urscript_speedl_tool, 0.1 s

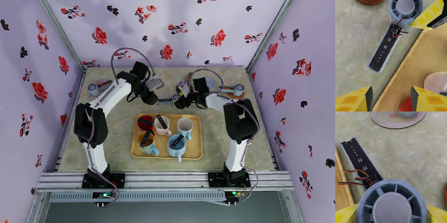R 63 867 595, -70 62 35, 51 9 85, 59. L -69 797 555, 46 86 20, 52 -8 -85, 40. Camera 960, 1 86 51, 100 -1 0

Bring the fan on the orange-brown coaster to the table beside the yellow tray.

speedl(in_tool([-0.033, 0.002, -0.015, -0.10, -0.16, 0.21]), a=5) # right
rq_move(206) # right
speedl(in_tool([-0.004, 0.010, -0.002, 0.08, 0.03, -0.16]), a=5) # left
rq_move(142) # left
